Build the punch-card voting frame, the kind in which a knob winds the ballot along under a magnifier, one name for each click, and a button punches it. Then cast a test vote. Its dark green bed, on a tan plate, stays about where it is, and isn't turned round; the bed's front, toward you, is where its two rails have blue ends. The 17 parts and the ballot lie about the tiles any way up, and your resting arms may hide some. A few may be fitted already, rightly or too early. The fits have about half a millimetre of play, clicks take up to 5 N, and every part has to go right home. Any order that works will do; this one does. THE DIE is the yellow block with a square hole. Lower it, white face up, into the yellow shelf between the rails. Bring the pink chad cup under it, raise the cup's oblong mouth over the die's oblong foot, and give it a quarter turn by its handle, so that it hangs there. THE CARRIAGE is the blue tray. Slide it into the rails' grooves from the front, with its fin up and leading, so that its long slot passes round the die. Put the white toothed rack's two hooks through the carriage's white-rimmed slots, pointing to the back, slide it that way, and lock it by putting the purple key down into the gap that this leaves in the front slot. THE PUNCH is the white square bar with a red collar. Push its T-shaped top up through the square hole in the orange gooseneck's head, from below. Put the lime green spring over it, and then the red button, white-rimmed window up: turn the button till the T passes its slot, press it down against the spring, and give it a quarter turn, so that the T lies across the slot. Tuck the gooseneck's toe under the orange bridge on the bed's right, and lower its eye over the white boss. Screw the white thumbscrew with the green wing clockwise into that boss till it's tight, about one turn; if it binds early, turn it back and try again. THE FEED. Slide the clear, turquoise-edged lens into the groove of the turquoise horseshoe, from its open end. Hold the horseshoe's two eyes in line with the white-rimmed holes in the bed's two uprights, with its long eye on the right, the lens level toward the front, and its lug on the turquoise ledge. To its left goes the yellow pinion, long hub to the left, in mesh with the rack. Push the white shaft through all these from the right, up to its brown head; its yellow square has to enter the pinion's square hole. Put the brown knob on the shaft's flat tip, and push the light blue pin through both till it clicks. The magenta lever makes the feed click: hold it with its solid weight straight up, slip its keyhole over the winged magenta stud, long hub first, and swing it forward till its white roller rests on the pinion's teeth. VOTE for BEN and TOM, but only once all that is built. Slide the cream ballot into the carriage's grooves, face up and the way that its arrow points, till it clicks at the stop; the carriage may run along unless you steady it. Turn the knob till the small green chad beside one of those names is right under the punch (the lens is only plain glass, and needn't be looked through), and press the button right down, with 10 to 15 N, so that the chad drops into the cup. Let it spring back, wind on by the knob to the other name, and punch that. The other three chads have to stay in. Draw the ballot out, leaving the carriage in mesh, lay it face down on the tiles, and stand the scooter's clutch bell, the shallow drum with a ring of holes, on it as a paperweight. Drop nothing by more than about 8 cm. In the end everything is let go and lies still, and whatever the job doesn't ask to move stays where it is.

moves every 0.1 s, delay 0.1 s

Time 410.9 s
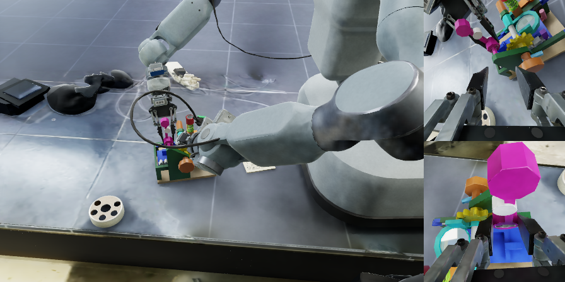C541 R463684464518571432402505478030e512579551 L480664436464564568581558488035e560564340

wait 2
R500500498
R501500496
R501500495
R501500495
R501500496
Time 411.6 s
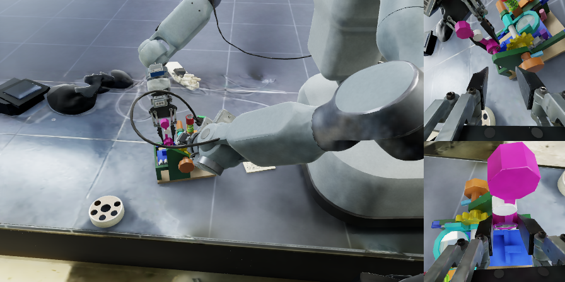C541 R464684462518571432402505479030e512579550 L480664436464564568581558488035e560564340

R501500496
R501500497
R501500498
hold
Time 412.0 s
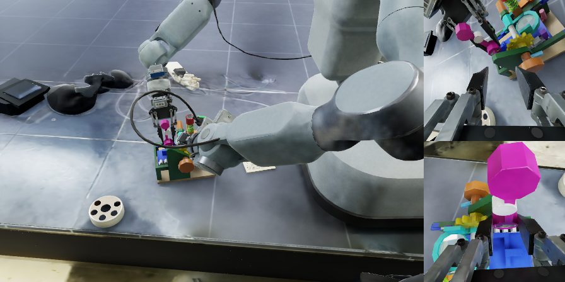C541 R464684461518571432402504479030e512579550 L480664436464564568581558488035e560564340

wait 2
R501500498
R501500496
R501500495
R501500494
R501500494
